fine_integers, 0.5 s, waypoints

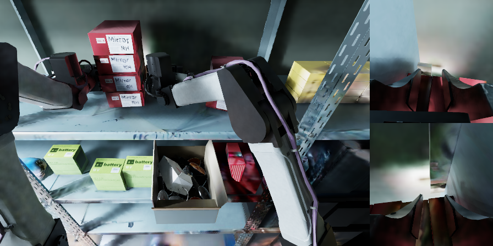R 558 101 49, 99 7 -15, -14 -1 -99, 40. L 549 276 55, 99 7 -13, 13 2 99, 39. Camera -94 -2 338, 78 -2 -63, -2 -100 1
55765,10064,4901,-13523,12606,-10927,4001,54926,27580,5466,12645,13648,11810,3881

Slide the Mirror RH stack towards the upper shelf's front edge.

55640,11290,5363,-13406,12607,-10960,3902,54971,26289,5615,12618,13627,11837,3872
